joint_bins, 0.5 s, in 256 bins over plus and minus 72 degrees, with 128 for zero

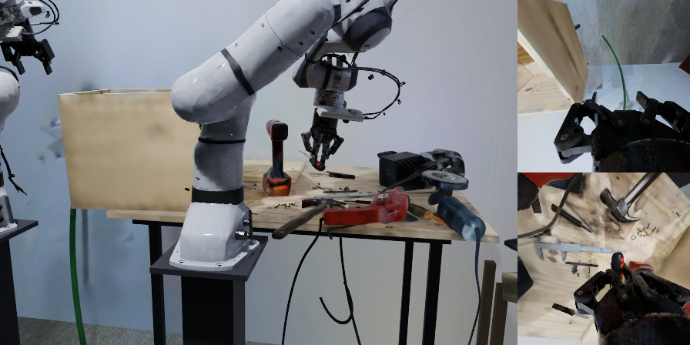R joints 78 -51 -98 -128 -52 117 -18, 463 -493 108, -6 13 -99, -45 88 14, 23. L joints -1 -63 11 -161 8 125 2, 347 362 374, 45 0 -89, 1 100 0, 88. Camera -1020 -593 389, 96 19 -21, 19 -98 0

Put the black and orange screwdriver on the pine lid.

179 110 111 175 127 114 108 0 128 128 128 128 128 128 128 255
